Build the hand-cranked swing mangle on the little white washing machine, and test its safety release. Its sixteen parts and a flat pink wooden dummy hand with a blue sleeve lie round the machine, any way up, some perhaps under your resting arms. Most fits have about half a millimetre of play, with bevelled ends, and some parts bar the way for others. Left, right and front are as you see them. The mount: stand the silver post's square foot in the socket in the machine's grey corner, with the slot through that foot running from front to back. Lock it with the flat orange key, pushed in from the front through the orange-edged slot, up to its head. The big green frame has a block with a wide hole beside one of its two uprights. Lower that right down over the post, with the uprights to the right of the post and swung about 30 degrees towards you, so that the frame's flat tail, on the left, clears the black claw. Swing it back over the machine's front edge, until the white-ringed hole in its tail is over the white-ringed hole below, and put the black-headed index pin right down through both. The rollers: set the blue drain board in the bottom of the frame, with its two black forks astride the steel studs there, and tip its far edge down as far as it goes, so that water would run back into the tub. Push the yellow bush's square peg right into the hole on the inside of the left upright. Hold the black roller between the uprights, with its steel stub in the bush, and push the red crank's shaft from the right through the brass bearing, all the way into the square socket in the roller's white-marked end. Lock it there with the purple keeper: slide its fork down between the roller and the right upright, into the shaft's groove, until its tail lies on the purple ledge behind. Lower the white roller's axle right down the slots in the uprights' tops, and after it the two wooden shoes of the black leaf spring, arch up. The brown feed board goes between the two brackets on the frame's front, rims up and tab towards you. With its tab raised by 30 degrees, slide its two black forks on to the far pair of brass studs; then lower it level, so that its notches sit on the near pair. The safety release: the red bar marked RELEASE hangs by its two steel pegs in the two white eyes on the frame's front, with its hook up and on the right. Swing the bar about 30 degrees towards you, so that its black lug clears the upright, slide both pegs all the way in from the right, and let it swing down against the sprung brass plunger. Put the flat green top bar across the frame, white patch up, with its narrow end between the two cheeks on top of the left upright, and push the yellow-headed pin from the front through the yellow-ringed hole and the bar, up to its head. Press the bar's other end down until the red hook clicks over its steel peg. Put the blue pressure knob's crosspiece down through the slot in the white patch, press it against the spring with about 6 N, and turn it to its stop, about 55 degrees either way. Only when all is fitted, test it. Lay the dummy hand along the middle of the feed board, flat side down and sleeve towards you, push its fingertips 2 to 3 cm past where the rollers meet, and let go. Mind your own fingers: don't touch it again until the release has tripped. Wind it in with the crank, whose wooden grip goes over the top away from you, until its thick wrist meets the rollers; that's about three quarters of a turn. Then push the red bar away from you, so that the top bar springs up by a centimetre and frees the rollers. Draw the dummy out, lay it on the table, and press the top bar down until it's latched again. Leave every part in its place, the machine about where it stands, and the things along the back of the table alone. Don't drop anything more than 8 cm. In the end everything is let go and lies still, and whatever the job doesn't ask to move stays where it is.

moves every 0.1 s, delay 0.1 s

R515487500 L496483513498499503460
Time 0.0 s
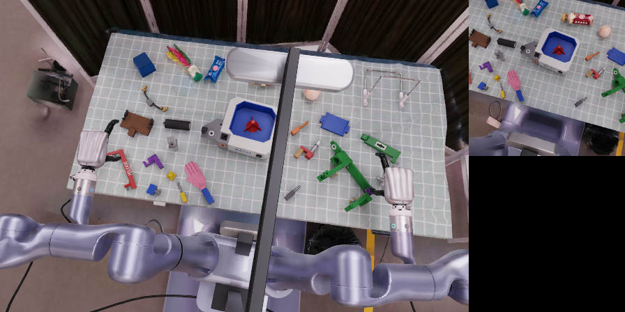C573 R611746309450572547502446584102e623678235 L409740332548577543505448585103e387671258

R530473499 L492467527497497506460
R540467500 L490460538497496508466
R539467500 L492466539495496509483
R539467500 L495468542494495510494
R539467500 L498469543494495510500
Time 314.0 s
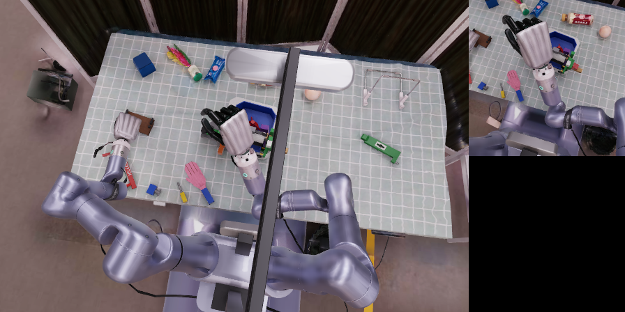C573 R481688330403504525502403525020e571714284 L403788359488598515530489595027e401693285

L500502498
L500502498
L500502498
L500502499
L500502499
L500502499
L500502499
L500502498
L501502498
L500502499
L500502499
L501502498
L501502498
L501501498
R500499500500500500518 L500487499
R501499501500501500518 L500472500
R501499501500500500511 L503462502500499496490
R500500500500500501505e496493507 L510460501499497492490
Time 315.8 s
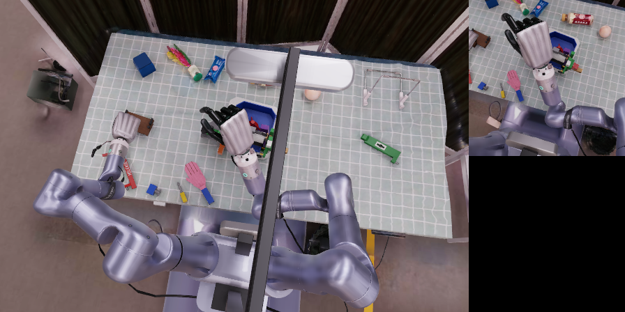C573 R482687331403504526502403525034e571714285 L404782357489599512530492595027e399687285

Re495491508 L511468500498498492490
L514470499497498491490
L517469496495497488490
L517472498497497489490
Re497493506 L515472498497497490490
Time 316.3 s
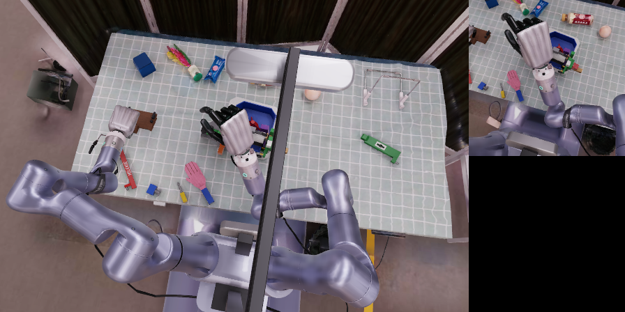C573 R482687330403503526503403525035e569711287 L411767355507600505524494597027e396668285

Re497491507 L519471495495496487490
L515471499497497489490
L516473497496498489490
L519471495495497488490
L517472498497498490490
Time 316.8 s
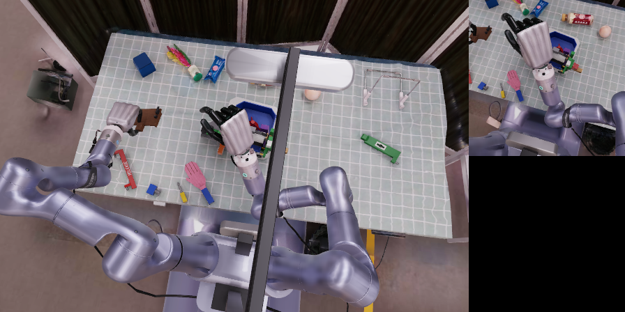C573 R482687331403503526503403525035e568709288 L420755351529595496517499599027e397653281

Re497492506 L516473498497498489490
Re496491507 L518471495495497488490
L516474496496498490490
L517474497497498490490
L519471494496498488490
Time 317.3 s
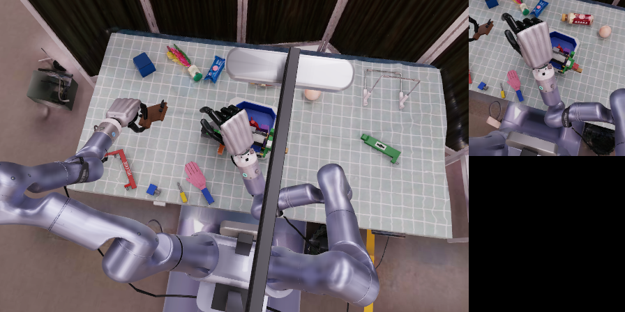C573 R482687331403503526503403525035e567707290 L429742348550586490512505599027e400641275

L516474496496498490490
Re497494504 L515475496496499491490
Re496493505 L520472494496498488490
L516475495497499491490
L516476495496499490490
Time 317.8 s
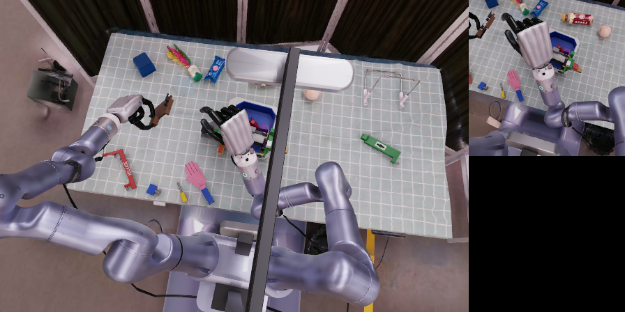C573 R482688331403504526503403524035e566706291 L440728345570570486507513599027e403632267

L519472494496498488490
L515476495498500492490
L517476494497500492490
Re496493504 L520473493496499489490
Re496492505 L518476493497501491490
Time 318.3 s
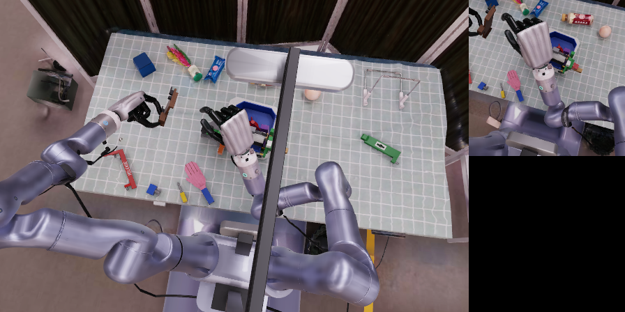C573 R482688331403503526503403525035e566706291 L448717342584553485504520598027e406626263

L518476492496500490490
L521472492496499488490
L520476493497500490490
L520476492497500490490
L520475492496499489490
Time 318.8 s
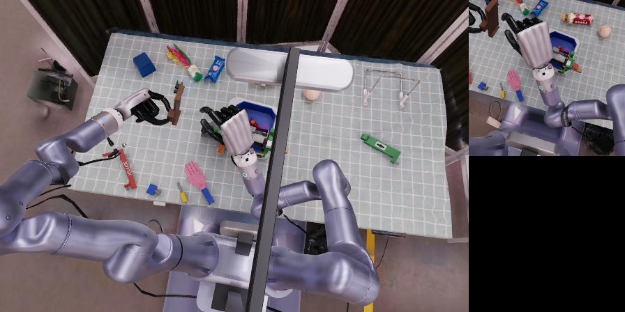C573 R482688331403503526503403525035e564704292 L457703338594531486505528596027e413620259

L519476492496500489490
Re497495503 L512486494498501494490
Re497494503 L510489496499500496490
L511487496498499494490
L511486496498500494490
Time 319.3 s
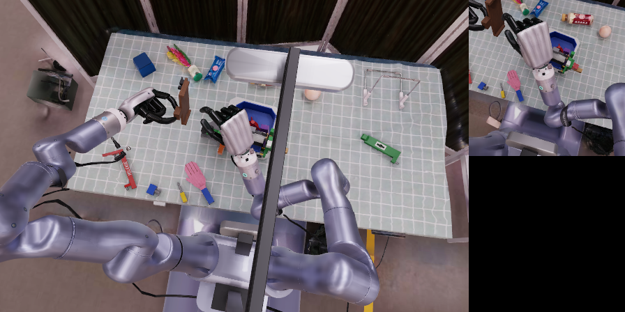C573 R482688331403503526503403525035e564703293 L463696336597519487506532594027e416617257

L509489496499501495490
L508491496500501496490
L507492497499500496490
L506492497499500497490
L506493497499500497490
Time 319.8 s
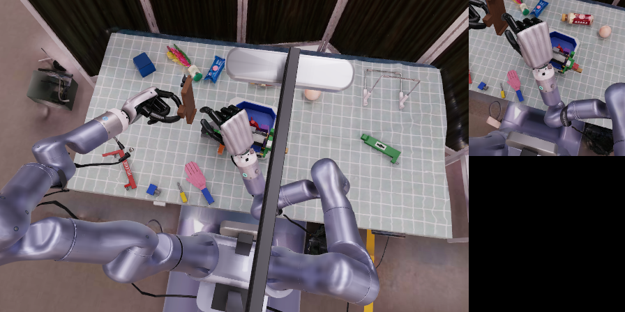C573 R482688331403503526503403525035e563703293 L466692335599511488507534594028e417616256

L508493497499501497490
L507494497
L505495498
L503497498
L503497498
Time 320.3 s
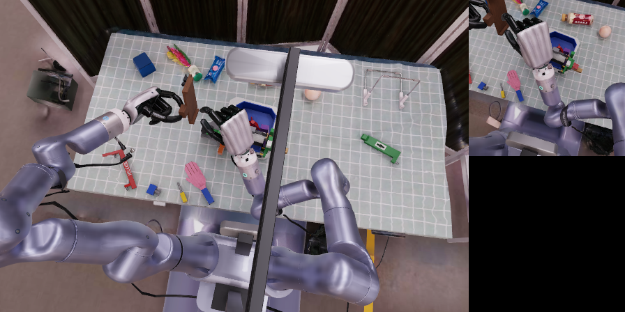C573 R482688331403503526503403525035e563703293 L467690335599508488508536593028e418616255

L503498499
L503498499
L503498499
L503498499
L503498499
L503498499
L503498499
L502499499
hold
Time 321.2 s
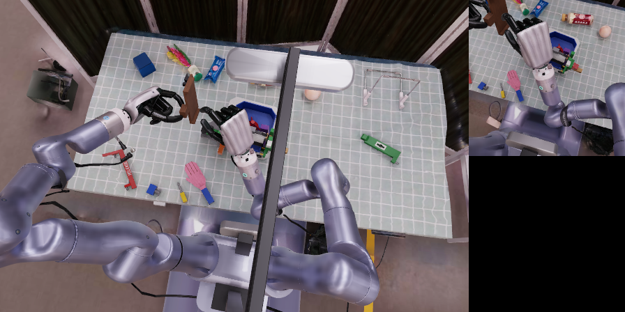C573 R482688331403503526503403525035e563703293 L468690334599508488509535593028e418616255

hold
R491500503
R483501505500501500500
R482501504
R485501503
R488501503499501500500
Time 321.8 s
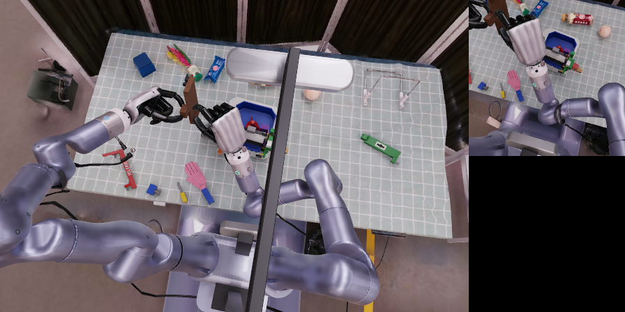C573 R476687332404503527503403524035e559703293 L468690334599508487509535593028e418616255

R489502502
R490501501e486496501
R493501501e487494502
R494500500
R494500502
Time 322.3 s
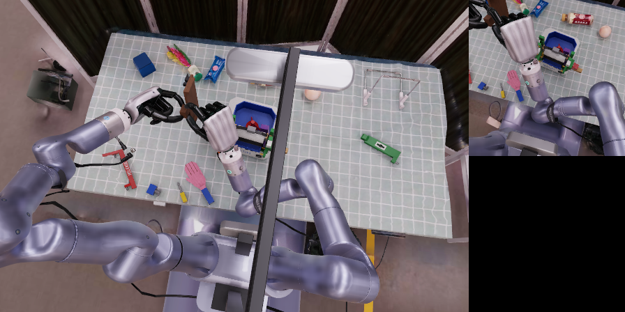C573 R472688333404504527503403525035e553703293 L468690334599508487509535593028e418616255

R493500502
R493501501
R496501500
R498501500e495497501
R499501500500500500461e495497501
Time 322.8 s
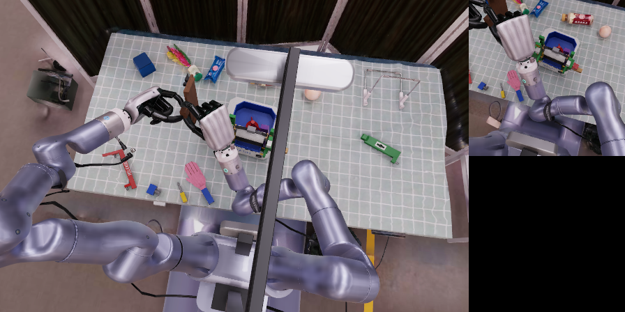C573 R470688334404504527504403525035e551703293 L468690334599508487509535593028e418616255

R500500499500500500461
R500499500500500501484
R500499500500500501484
R500500500500500500484
hold
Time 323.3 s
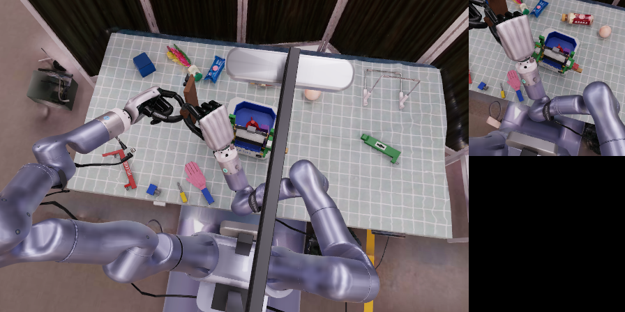C573 R469688334404503527504403525021e550702293 L468689334599508487509535593028e418616255

hold
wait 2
L500500500500499499517
L500500500500499499517
L499500500500500500511
hold
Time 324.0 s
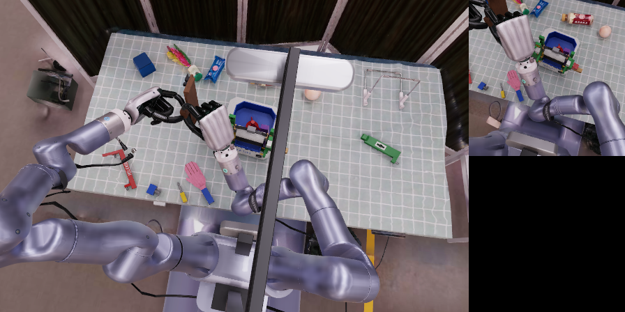C573 R470688334404504527504403525021e550702293 L468689334599508488509535593031e418616255

hold
hold
L494499501
L488499502
L485500502
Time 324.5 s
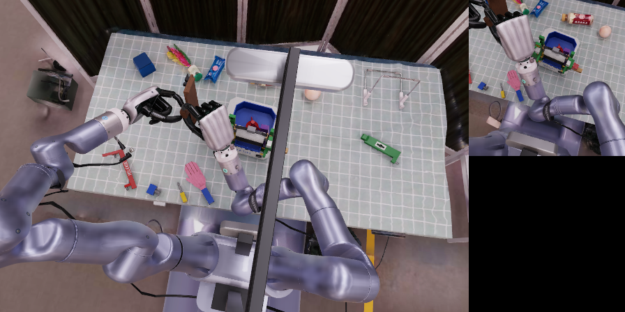C573 R470688334404504527504403525021e550702293 L466689335599508487509535593032e418616256

L486499502
L488499501
L490500501
L492500501
L493500501
